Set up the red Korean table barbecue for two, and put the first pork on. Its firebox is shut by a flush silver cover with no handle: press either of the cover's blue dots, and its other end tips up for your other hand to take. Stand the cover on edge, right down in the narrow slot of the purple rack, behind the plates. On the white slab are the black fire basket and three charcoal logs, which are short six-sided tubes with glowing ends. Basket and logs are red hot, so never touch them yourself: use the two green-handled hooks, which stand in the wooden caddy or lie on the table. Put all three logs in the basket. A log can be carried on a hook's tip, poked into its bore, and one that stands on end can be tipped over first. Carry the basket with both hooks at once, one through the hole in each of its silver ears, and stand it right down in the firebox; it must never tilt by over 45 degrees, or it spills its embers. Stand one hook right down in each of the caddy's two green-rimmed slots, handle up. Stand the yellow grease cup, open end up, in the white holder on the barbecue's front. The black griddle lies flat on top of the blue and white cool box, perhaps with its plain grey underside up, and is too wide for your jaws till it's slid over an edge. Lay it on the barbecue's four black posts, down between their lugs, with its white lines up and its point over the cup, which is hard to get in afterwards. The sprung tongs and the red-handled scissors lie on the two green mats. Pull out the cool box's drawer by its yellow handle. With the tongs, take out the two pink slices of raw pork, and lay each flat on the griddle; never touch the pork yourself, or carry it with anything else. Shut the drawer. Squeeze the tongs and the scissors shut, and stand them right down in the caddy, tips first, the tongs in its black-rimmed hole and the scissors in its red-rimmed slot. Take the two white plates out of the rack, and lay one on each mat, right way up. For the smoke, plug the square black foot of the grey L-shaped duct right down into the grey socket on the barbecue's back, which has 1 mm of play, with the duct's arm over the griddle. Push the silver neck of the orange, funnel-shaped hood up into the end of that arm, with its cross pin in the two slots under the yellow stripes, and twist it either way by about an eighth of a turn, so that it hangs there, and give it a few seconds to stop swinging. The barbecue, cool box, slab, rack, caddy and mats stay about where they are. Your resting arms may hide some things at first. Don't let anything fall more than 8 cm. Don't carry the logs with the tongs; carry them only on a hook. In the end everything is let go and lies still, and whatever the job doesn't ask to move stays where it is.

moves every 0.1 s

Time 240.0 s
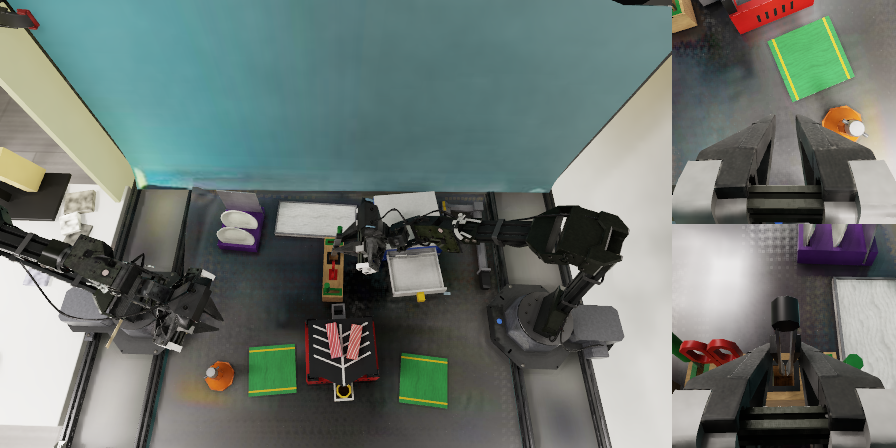C564 R498728347415553502503500600017 L440708295555582483470500404014

hold
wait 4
R499502498
R498505497
R498507496499500501490
R497507495
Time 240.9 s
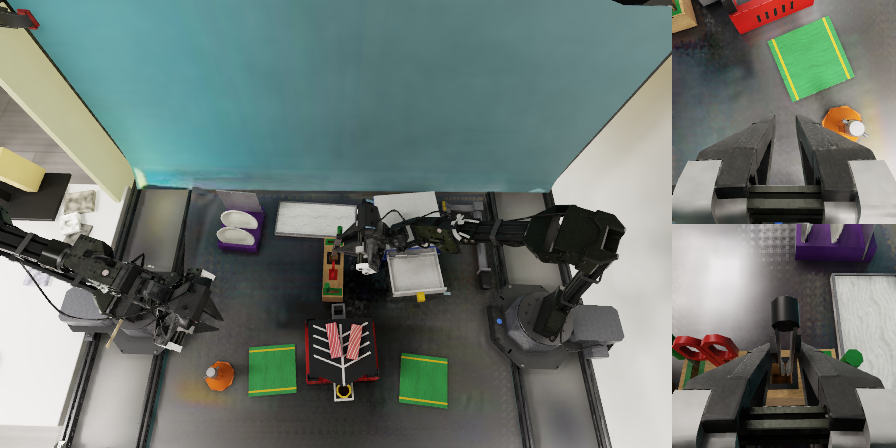C564 R499730348415552503504500600017 L440708295555582483470500404014

R497504495
R498502495
R498499495
R498498495
R498499494
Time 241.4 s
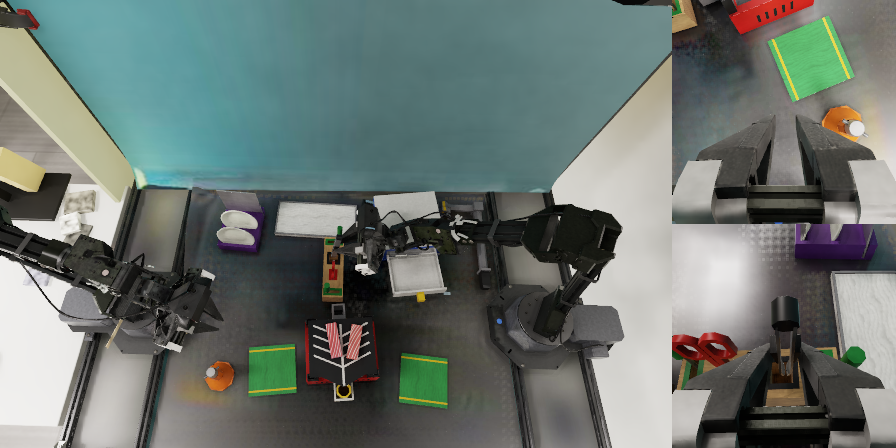C564 R498730348415552503504500600017 L440707295555582483470500404014

R498499494
R498502496
R499506498
R500507499
R500507499
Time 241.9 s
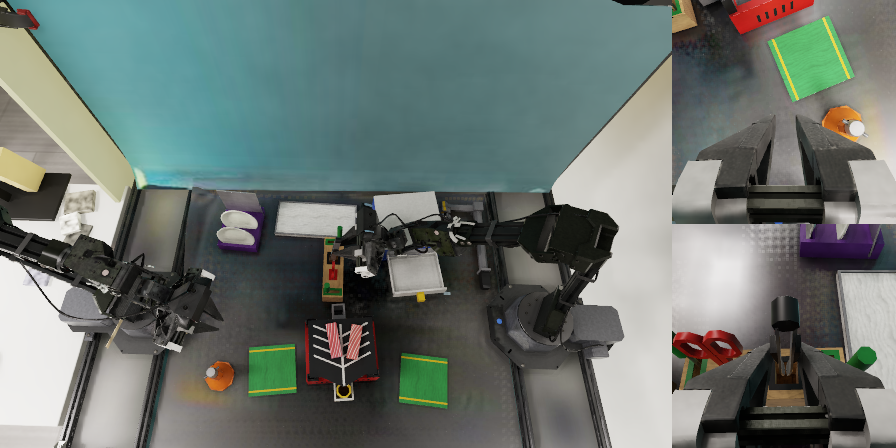C564 R498732347415552502503500600017 L440708295555582483470500404014

R500507500
R500507500
R500507499
R500508499
R500508499
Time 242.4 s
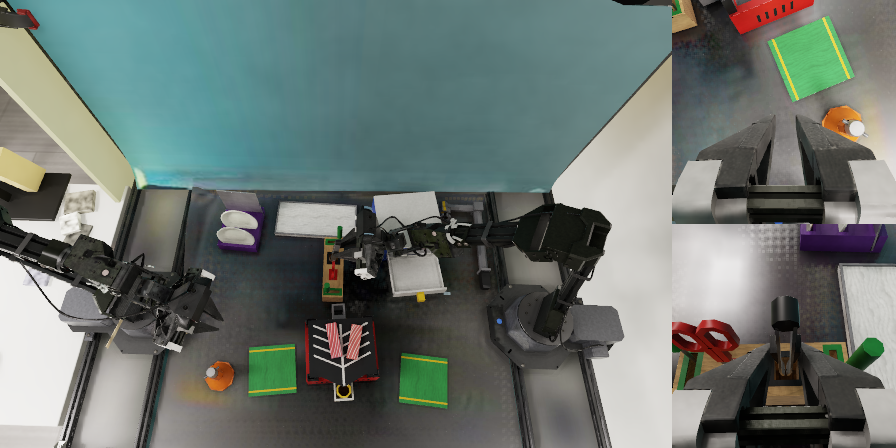C564 R498735347415552503503500600017 L440708295555582483470500404014

R499507499
R500507500
R500507500
R500507500
R501508499
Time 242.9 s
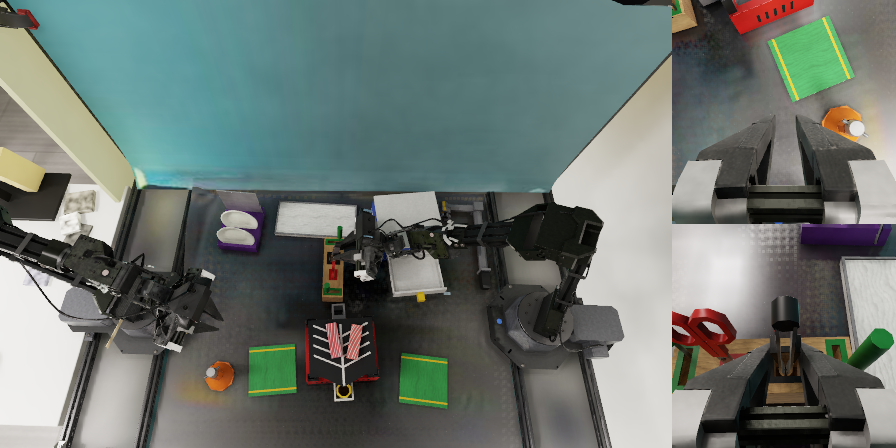C564 R498738347415552502503500600017 L440708295555582483470500404014

R501507500
R500507499
R500508500
R500506501
R500505499
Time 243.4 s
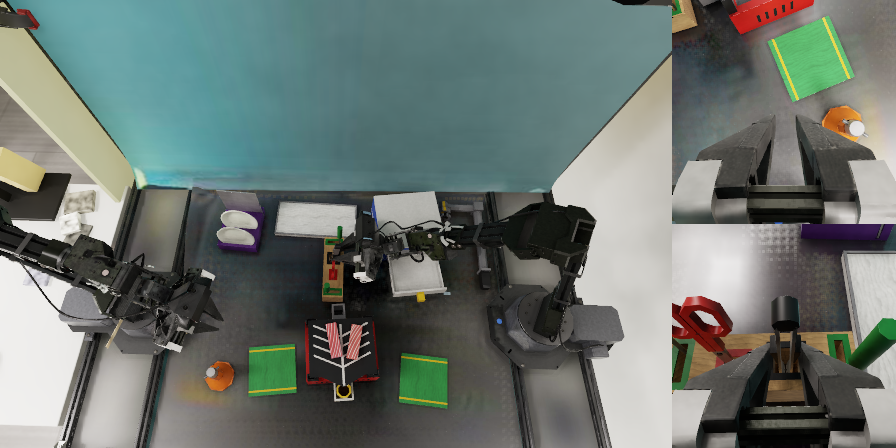C564 R498741347414552503503500600017 L440708295555582483470500404014

R501503500
R501503500
R501503499
R501502500
R501503499
R500500500
R500500500
R500499500
R500498501
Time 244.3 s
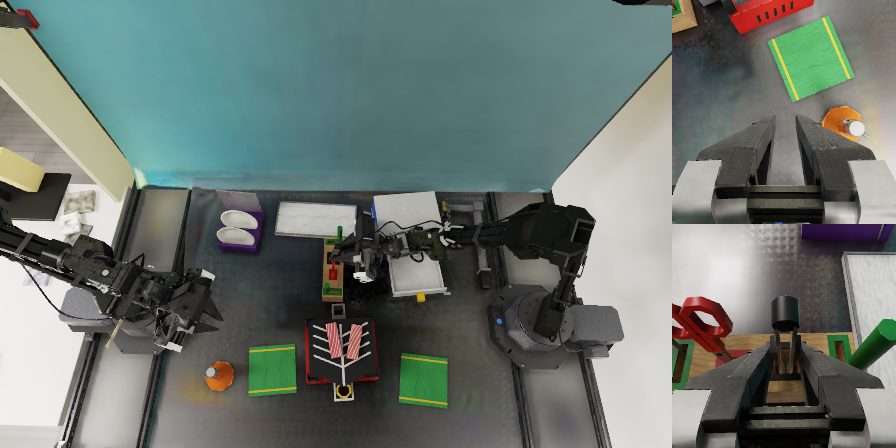C564 R497741347414551502503500600017 L440708295555582483470500404014

R499497500
R500497501
R499496501
R499497502
R499496502500501501518 L505502509504498502500
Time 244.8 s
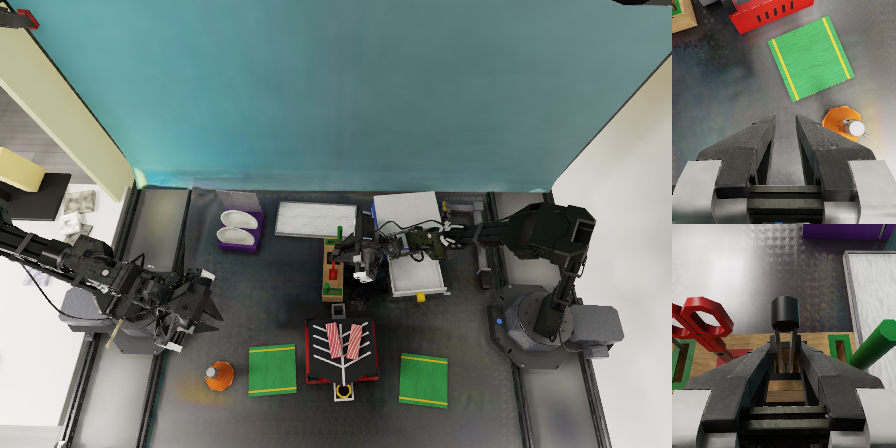C564 R498741346415552502503501600020 L440708295554582484471500404014

R499496502500501501518 L509506518508497505500
R509489503500501501512 L516509536513494509500
R520482502 L519511548516492513500
R523464503 L518514562517491518500
R521451505 L515516569517492521500
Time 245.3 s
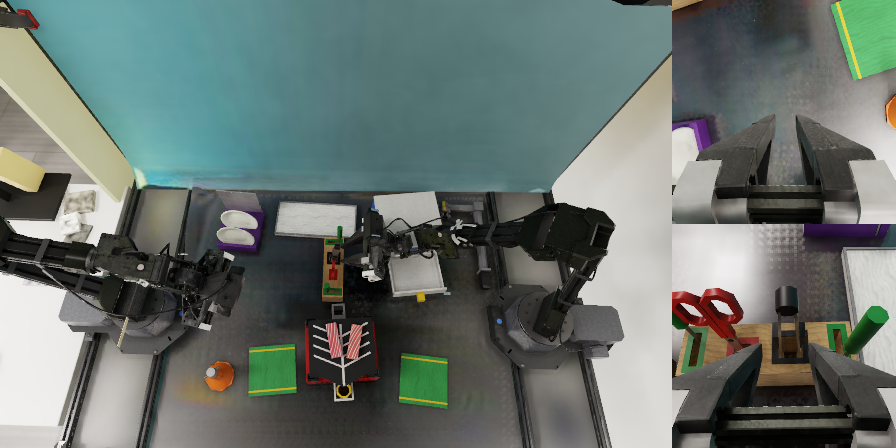C564 R503735346415553501503502600033 L446714313538592506477516404014

R518451504501505502500 L507517574515491523505
R517457502501509502500 L501517574512492524505
R522466502497519501492 L492518573508492525500
R526472500493525500492 L486518573506492525500
R530480499489529498490 L481517565503493523500
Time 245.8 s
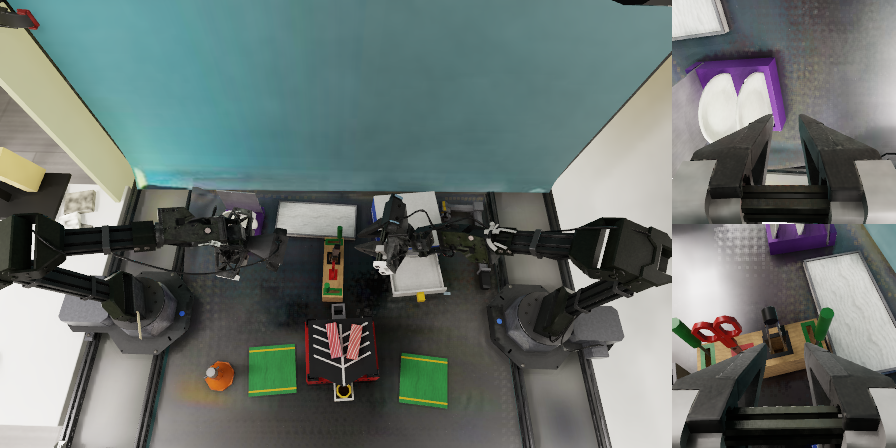C564 R512720347418553520527507596025 L444724345498597523479522405019

R533485499487531497494 L477516558501494521500
R533488501486532497491 L480511542500496515500
R533491501486532498493 L484507531499497511500
R533496499487531496491 L492501517500498505500
R534501496486529494494 L497498508
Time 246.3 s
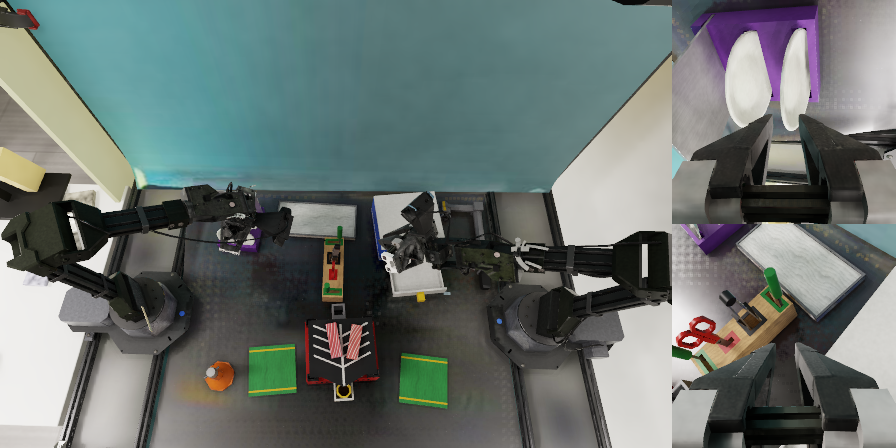C564 R527717347437565543570523568012 L438729359478595522480517404019

R536510487483527491495 L499496503
R536515481481525489500 L500495502
R534519471479522486492 L499496502
R531523465478520484494 L499495502
R528526458476516482500 L499496501
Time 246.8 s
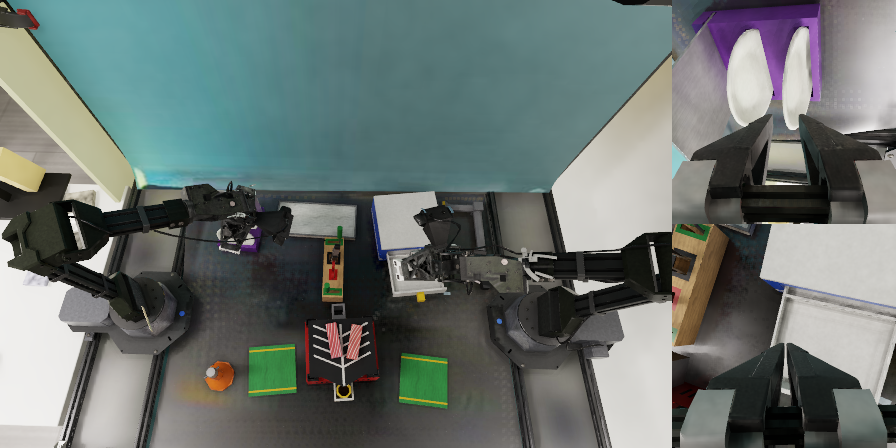C564 R544726335469588537593520531000 L437729360477595522480517403019

R525529455475514481500 L500497501
R520532454475511481500 L501497501
R515532455476509482500 L500498500
R509529466481507487500
R505526476485505490500
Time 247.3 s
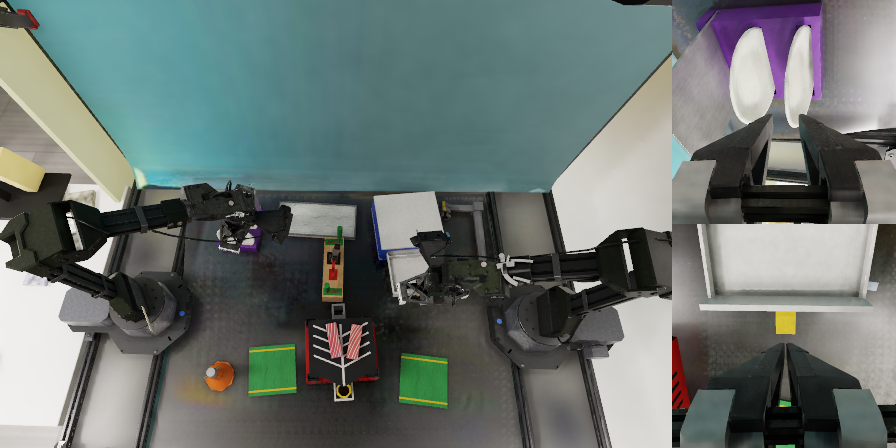C564 R552739317497600507599503511000 L437728360478595522481518404019

R500522496491502494500
R497520512496501497500
R495512530
R494505540
R492500547
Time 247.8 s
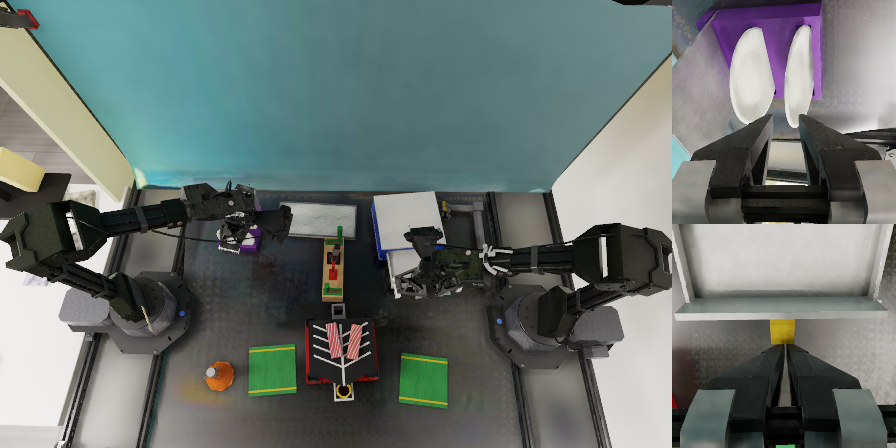C564 R552746324501600501599499510000 L437728360478595522481518404019

R492499549
R492498547
R494499544
R495499534
R495499527
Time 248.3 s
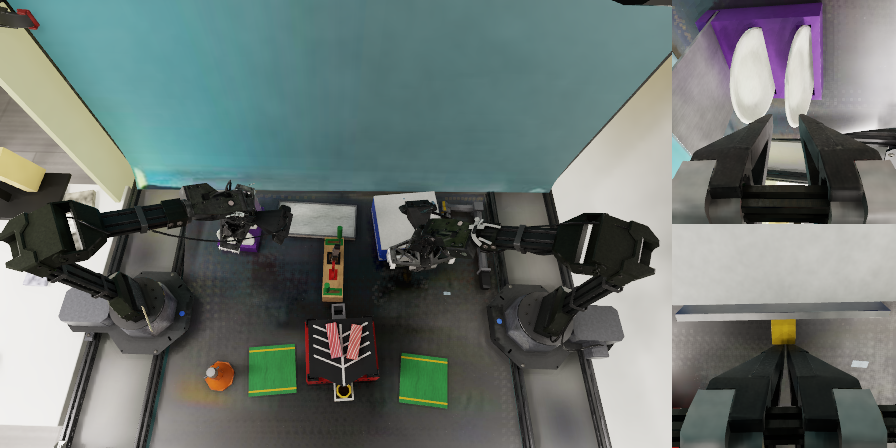C564 R550746340500600500600500509000 L437728360478595522481518404019

R495499520
R496498519
R496498514
R498498510
R498498506
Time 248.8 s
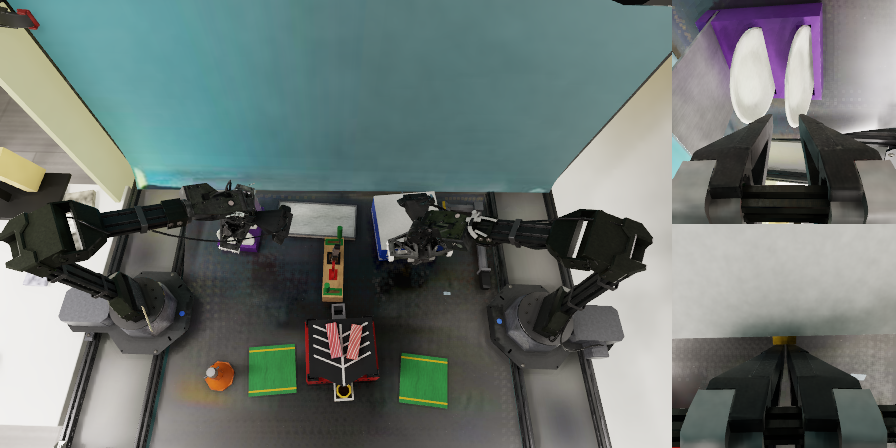C564 R550746344501600500600499510000 L437728360478595522481518404019

R498499506
R497498507
R498498506
R498499506
R498498506
R498499506
R499499506
R500489495 L499507501501500500500
R502479484502499502500 L498513503503499500500
R502466484502499503514 L496518503
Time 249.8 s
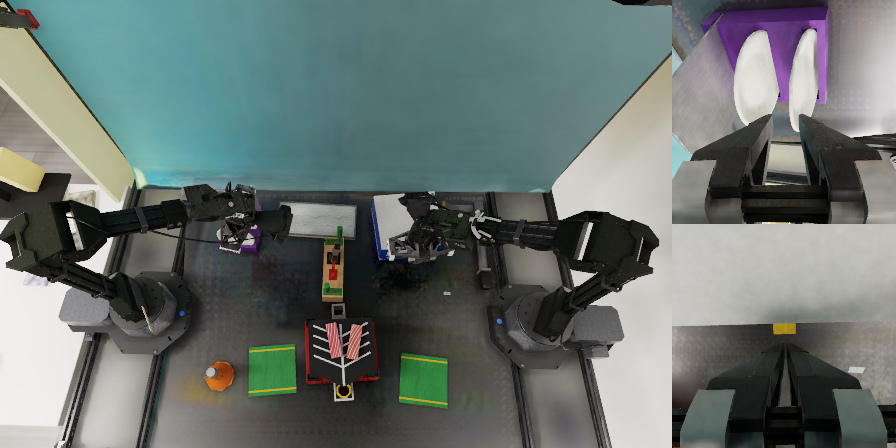C564 R550741343499600501600501509002 L438729361479595524481521404019

R503460486501499502506 L493521503
R518466498498501500506 L494520502
R529471508496503499500 L493519502
R545475520493505499516 L494514500
R556476525492506499514 L496509499
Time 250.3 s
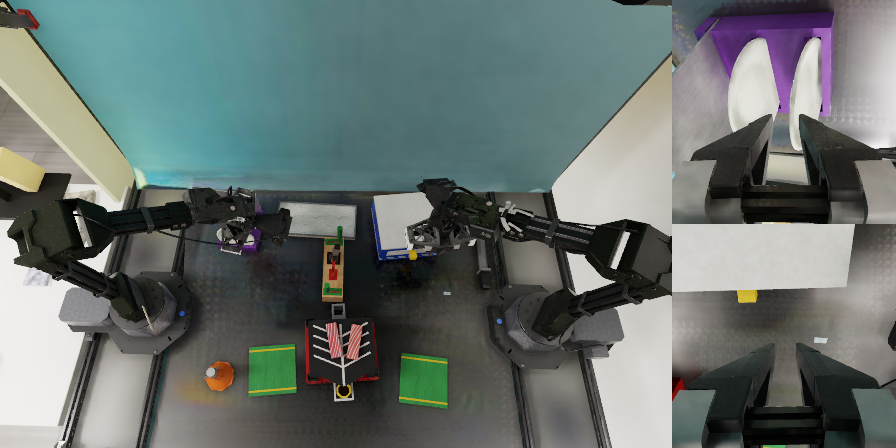C564 R561728345500600496600500507017 L437735363479595525481521404019

R563488527490507499520 L496506498
R566499526489507499513 L496506498
R564519524489507499513 L496506498
R560534522488506498507 L496505498
R550547517489505498500 L497504498500500501481
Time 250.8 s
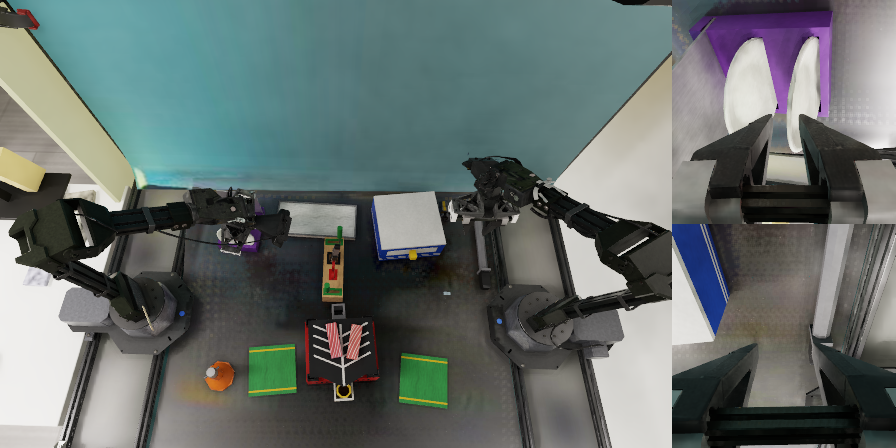C564 R588733359500598482600500498039 L436736362478594525481521404013

R541552513491504498500 L498502499500500501481
R527544509495503499500 L502494501501500499492
R516534507497502500500 L505486503501500497500
R507520502 L505481503501500497500
R503511497 L504478504501500497500
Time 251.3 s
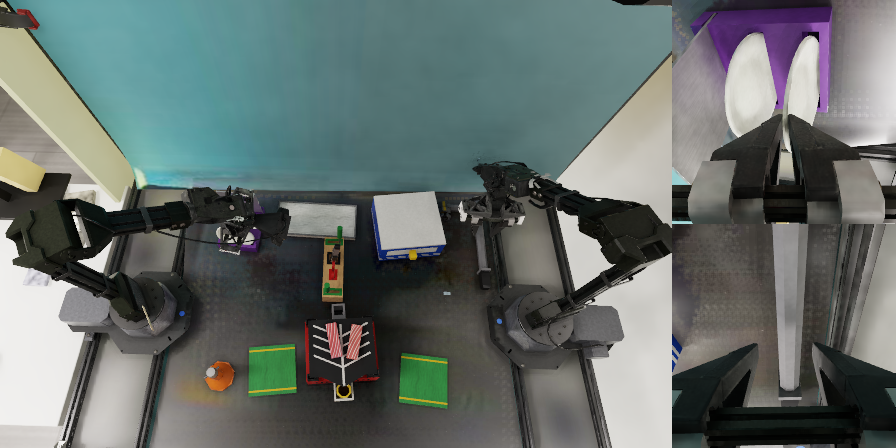C564 R597746364499597477600500494039 L436734362478594525482521404002

R501505495 L501479503501500499499
R501504494 L500480502500501501499
R501503494 L501485502
R501503493 L502490502
R501503495 L503493502
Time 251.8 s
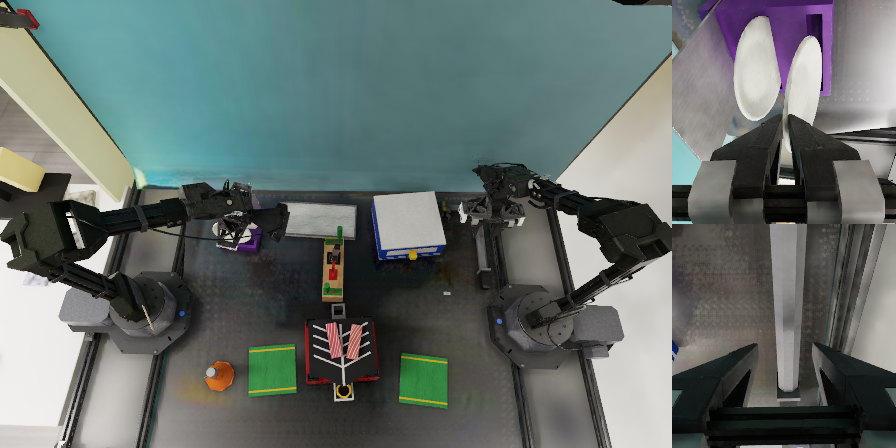C564 R597747364499597476600499494039 L435729363476594524481520404002

R500501498 L504494502
L504494501
L502496501
L502496501
L502498501
